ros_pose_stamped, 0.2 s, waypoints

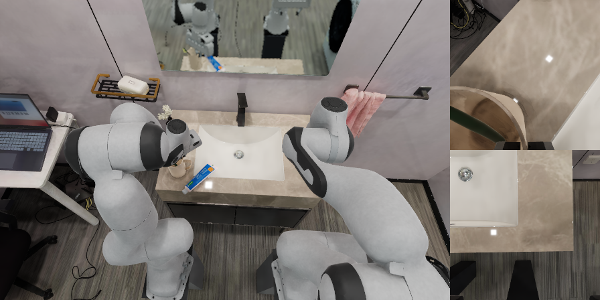R 335 -255 328, 1 -2 -100, 0 -100 2, 78. L 430 255 112, 12 10 -99, 63 -78 0, 5. Camera -148 15 1136, 52 4 -85, 6 -100 -1
right_pose: {position: {x: 0.3349, y: -0.2547, z: 0.3282}, orientation: {x: 1.000, y: -0.002, z: 0.003, w: 0.010}}
right_gripper: {position: 0.0778}
left_pose: {position: {x: 0.4302, y: 0.2549, z: 0.1122}, orientation: {x: -0.940, y: -0.332, z: -0.075, w: 0.028}}
left_gripper: {position: 0.0047}

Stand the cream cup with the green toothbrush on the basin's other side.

left_pose: {position: {x: 0.4298, y: 0.2542, z: 0.1113}, orientation: {x: -0.940, y: -0.331, z: -0.072, w: 0.027}}
left_gripper: {position: 0.0000}
